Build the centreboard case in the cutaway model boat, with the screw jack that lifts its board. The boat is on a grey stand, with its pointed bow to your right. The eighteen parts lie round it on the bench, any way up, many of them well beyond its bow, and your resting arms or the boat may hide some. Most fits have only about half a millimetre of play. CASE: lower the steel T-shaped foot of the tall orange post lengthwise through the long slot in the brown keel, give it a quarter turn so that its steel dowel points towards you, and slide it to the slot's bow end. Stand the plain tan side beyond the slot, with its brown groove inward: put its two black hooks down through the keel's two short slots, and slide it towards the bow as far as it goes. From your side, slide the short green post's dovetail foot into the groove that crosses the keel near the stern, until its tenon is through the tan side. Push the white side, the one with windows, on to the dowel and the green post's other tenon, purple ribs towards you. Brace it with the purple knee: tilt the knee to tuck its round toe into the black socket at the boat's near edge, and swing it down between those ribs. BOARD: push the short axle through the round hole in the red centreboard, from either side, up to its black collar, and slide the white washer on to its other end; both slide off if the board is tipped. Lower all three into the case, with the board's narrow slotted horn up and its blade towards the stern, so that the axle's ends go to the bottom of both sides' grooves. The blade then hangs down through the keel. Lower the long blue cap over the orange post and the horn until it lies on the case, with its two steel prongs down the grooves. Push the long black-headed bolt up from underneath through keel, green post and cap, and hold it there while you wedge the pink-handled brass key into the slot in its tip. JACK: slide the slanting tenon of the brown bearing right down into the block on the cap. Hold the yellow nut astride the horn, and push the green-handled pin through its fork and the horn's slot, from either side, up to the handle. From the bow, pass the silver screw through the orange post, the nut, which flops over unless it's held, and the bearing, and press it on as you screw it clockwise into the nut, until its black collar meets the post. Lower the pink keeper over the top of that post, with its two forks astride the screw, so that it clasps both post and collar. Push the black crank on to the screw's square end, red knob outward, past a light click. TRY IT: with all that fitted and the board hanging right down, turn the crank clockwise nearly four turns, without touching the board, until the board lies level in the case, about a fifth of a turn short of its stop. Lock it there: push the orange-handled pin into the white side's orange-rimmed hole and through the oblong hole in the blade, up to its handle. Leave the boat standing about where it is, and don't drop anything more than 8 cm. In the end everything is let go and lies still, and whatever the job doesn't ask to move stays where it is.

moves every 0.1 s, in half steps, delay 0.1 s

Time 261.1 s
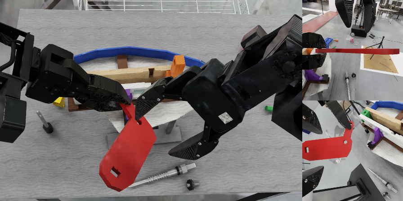C565 R512628287448584485570532436071e620593261 L502638306582557493443580481009e390597256

R553514492496538471478
R559524490494544468491e494456507
R564546488493544466500e489462512
R567564491493544466500
R562582488494540470500
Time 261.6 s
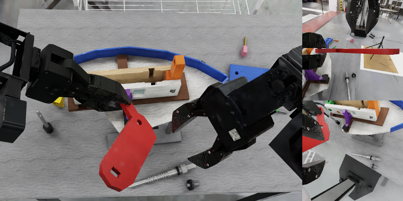C565 R527635286469595496546511412046e619585262 L502638306582557493443580481009e390597256

R555592489495536473500
R545600489494528478500
R539602490493520482500e487526512
R535606489494510491500e508522491
R533604490497504495500
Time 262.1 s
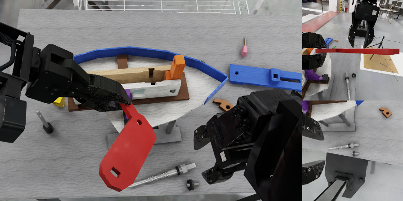C565 R539659285487599499523502403046e615590267 L502638306582557493443580481009e390597256

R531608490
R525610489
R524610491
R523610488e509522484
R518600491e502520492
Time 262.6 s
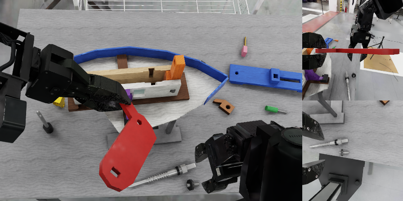C565 R545686284488599499522501402046e619598261 L502638306582557493443580481009e390597256

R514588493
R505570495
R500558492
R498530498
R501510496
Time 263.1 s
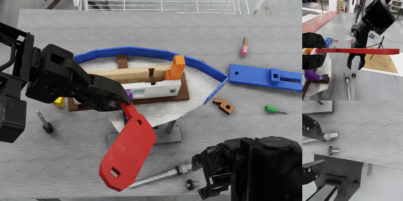C565 R546704283489599498521500402046e618603260 L502638306582557493443580481009e390597256

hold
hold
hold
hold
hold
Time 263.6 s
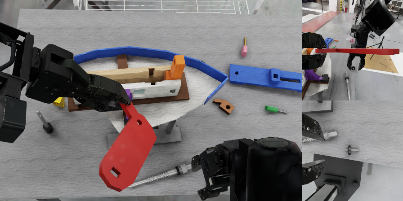C565 R546705283489599498521500402046e618604261 L502638306582557493443580481009e390597256

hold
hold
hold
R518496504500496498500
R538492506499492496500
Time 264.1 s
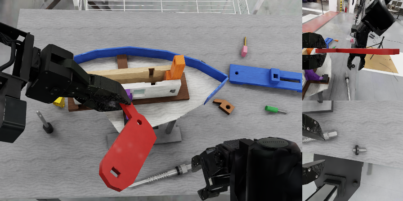C565 R547705283489599497522500402046e619603260 L502638306582557493443580481009e390597256

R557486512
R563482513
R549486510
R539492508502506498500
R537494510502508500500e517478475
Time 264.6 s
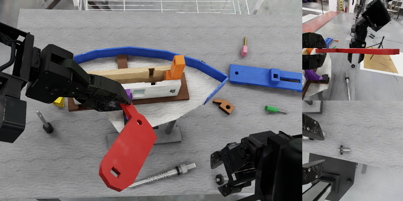C565 R559701285491600497524499403046e626597252 L502638306582557493443580481009e390597256

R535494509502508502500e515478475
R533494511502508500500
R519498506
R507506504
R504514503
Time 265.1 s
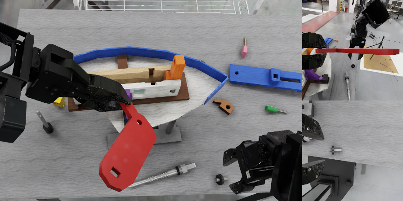C565 R566701286490599498519500402046e629594247 L502638306582557493443580481009e390597256

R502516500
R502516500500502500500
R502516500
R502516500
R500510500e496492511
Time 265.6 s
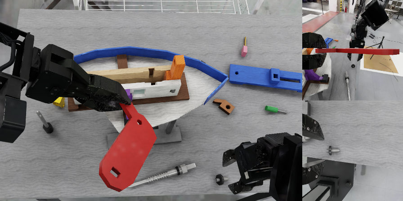C565 R566704287490599499518501402046e628595247 L502638306582557493443580481009e390597256

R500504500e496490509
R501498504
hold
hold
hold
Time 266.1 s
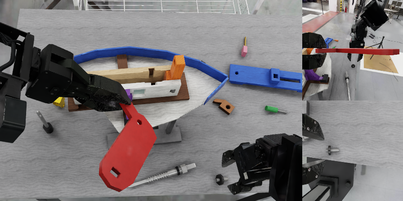C565 R566705287490599499518501402046e628594249 L502638306582557493443580481009e390597256

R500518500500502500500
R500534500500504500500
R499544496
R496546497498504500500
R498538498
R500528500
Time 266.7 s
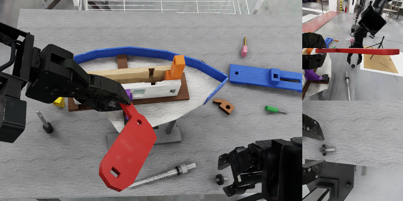C565 R566714286490599498515500401046e625597252 L502638306582557493443580481009e390597256

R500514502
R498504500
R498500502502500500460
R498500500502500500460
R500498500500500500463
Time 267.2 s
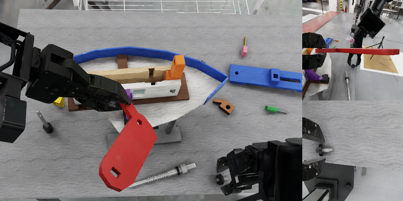C565 R565717286490599499515500401032e624598253 L502638306582557493443580481009e390597256

R502498500500500500473
R502500502500500500473
R502500502500500500473
R500488500
R500478500
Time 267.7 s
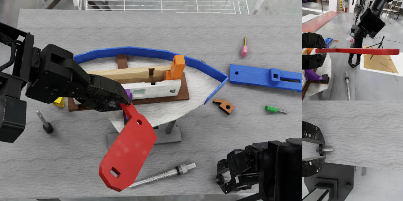C565 R565716286490599498515500401028e625598253 L502638306582557493443580481009e390597256

R502464502
R502452502
R499448504
R497450505
R499470506
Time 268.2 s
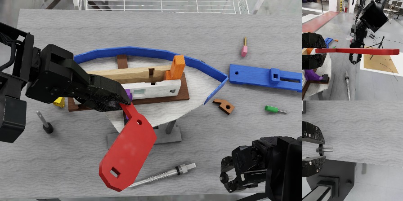C565 R566707286490599498515499401028e627595250 L502638306582557493443580481009e390597256

R499490504
hold
hold
R489484502499496506490 L482492500
R477466501497492514490 L464486499
R462448505496488522490 L436476503498498502492
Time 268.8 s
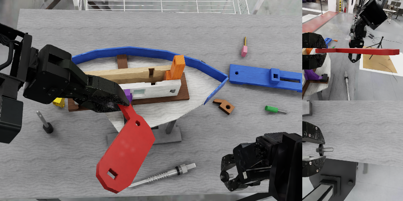C565 R564702286487599497518499402028e628593248 L500637306582556493443580481009e390596255

R454436507495486525490 L424468503496496501492
R447422512496484530490 L435470507476484505492
R441414510496480532490 L452478505457476510492
R438410512495478534490 L470484498449474510492
R438410512497476534490 L476490497449472510492
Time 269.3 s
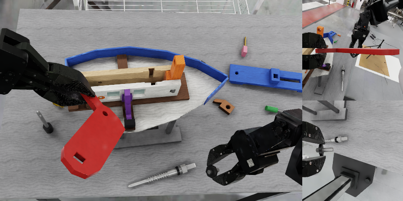C565 R550684285463592486534499406028e631590242 L485631306581558490444570456009e384592249

R440410512499474533490 L482492496449474510492e491496486
R441410510501474533490 L484492497449474512492e494498491
R439410510503472533490 L490490498449474510492
R439412508505472534490 L491488496449474510492
R439412510507472534490 L493490496451474510492
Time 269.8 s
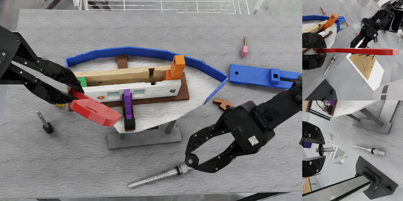C565 R533661286442577473555513417028e630588245 L481630306579559481455533417009e383590247

R439412508508470532490 L495492495451474510492
R440412506510468531490e477510542 L497494495449474510492
R440412506514468531490e474514546 L501496494449474510492
R437414508516470532490 L503498496449474510492
R439418508516472530490 L503498496449474510492e514500521
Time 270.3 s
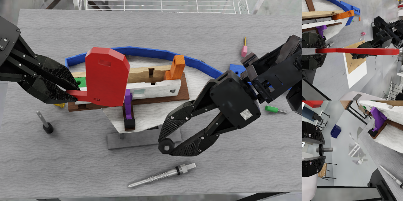C565 R517638287431561461568538438028e624589255 L480629305579555474478486404009e384586249

R453458521512478523490 L507500497449472510492e518504524
R464496536509486514490 L511498496449472508492
R479522534505494507490 L513502495449474510492
R488524528 L513502497449474510492
R497516516 L524512491451474508492
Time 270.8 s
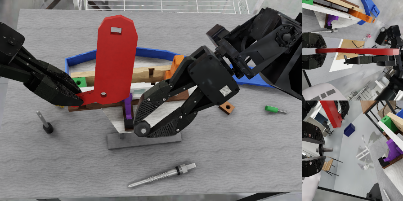C565 R507632293428554455570553452028e616591266 L482631304581549469504441419009e389586256

R499504506 L535520487453474509492
L552530476471486504492
L561536474490496500492
L555534472
L544526476
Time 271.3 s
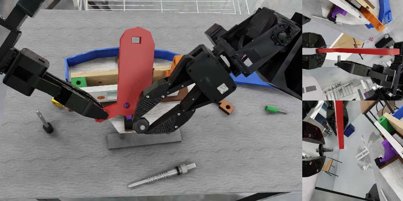C565 R506633294428553456570553452028e614592267 L493638299583545468519423439009e394590261

L523512488e507522504
L507500493e504514501
L502496500
hold
hold
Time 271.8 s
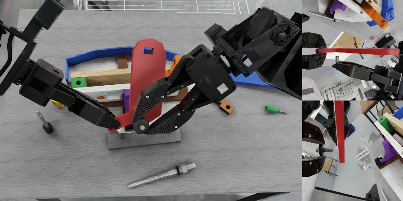C565 R506633294428553455570553452028e614592267 L498641297583545468518423439009e395593261

hold
R503502505502498500490
R505504507504496501490
R506504511504496503490
R506504511504496503490
R504504509
R501500504
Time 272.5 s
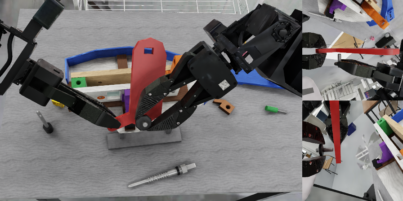C565 R507634296429554455570556456028e613593269 L498641297584545468518423439009e395593261

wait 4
R500498500
R500500502
R499502504
R499504506
R499506506
R499506504
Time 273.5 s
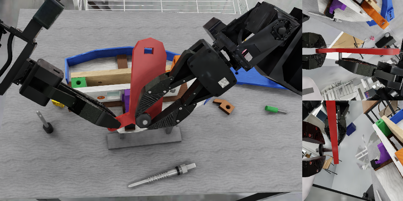C565 R507634297429554455570556456028e612593269 L498641297584545468518423439009e395593261

R499506504
R499506504
R499506504
R499504504
hold
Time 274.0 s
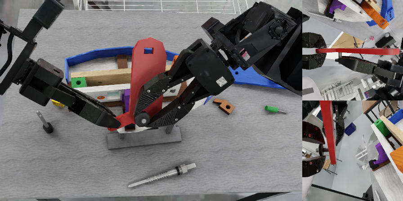C565 R507635298429553454570556456028e611594270 L498641297584545468518423439009e395593261

hold
hold
R500502500500500500508
hold
hold
hold
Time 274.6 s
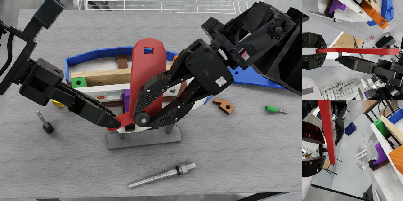C565 R507636298429554454570556456028e611594270 L498641297584545468518423439009e395593261

hold
R500502502
R499506504
R499508506
R499506506
R499506506
R499506506
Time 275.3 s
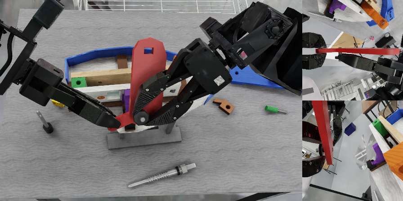C565 R506637299429553454570556456028e610595271 L498641297584545468518423439009e395593261

R499508506500500502500
R499508506
R499504504
hold
hold
